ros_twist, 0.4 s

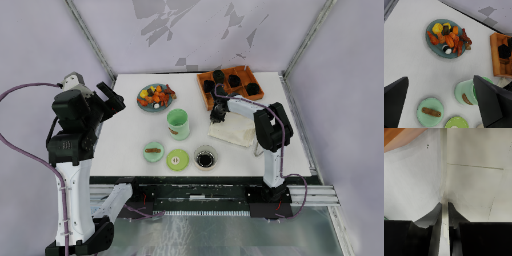R 394 -77 21, 34 14 -93, -28 -93 -24, 9. L 258 328 368, 91 17 -37, 29 -90 32, 85. Camera -114 13 850, 49 3 -87, 1 -100 -3

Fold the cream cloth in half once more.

right_twist: {linear: {x: -0.010, y: -0.011, z: 0.087}, angular: {x: 0.01, y: -0.01, z: 0.00}}
right_gripper: {position: 0.000}
left_twist: {linear: {x: 0.000, y: 0.000, z: 0.000}, angular: {x: 0.00, y: 0.00, z: 0.00}}
left_gripper: {position: 0.085}
